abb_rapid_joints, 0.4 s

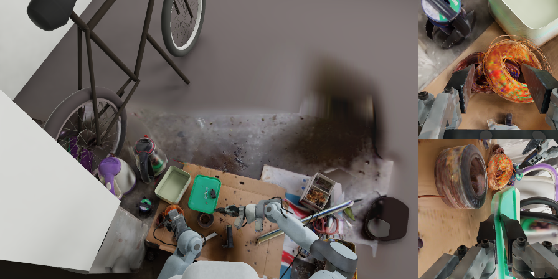R joints -29 49 -44 70 -67 39 27, 405 6 74, 10 95 -31, 8 30 95, 8. L joints 81 -82 -7 -115 -42 33 -74, 369 231 89, 52 42 -74, 51 -85 -12, 51. Camera 65 15 1439, 48 2 -88, 3 -100 -1
T_ROB_R: MoveAbsJ [-29.4,49.2,-44.4,70.4,-67.1,39.4,27.2], vmax, fine, tool0;
T_ROB_R: g_MoveTo 8.4;
T_ROB_L: MoveAbsJ [80.7,-81.8,-7.3,-115.5,-42.2,33.1,-73.7], vmax, fine, tool0;
T_ROB_L: g_MoveTo 51.5;

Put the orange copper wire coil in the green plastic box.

T_ROB_R: MoveAbsJ [-29.4,49.2,-44.4,70.4,-67.0,39.4,27.1], vmax, fine, tool0;
T_ROB_R: g_MoveTo 0.0;
T_ROB_L: MoveAbsJ [80.3,-81.0,-8.1,-114.4,-43.8,32.5,-72.5], vmax, fine, tool0;
T_ROB_L: g_MoveTo 52.2;
